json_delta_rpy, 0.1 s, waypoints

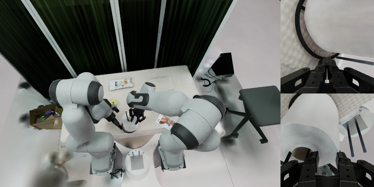R 181 11 143, -40 35 -85, -59 -81 -6, 27. L 178 127 25, -45 -52 -73, -61 -41 68, 1. Camera -199 -13 1188, 50 -3 -86, -6 -100 0

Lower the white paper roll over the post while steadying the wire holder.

{"right": {"position": {"x": 0.5, "y": 2.1, "z": -1.2}, "rotation": {"roll": 0.7, "pitch": -0.1, "yaw": 1.7}, "grip": 0.00}, "left": {"position": {"x": 0.0, "y": 2.2, "z": -5.9}, "rotation": {"roll": 0.4, "pitch": 0.2, "yaw": -0.2}, "grip": 0.00}}
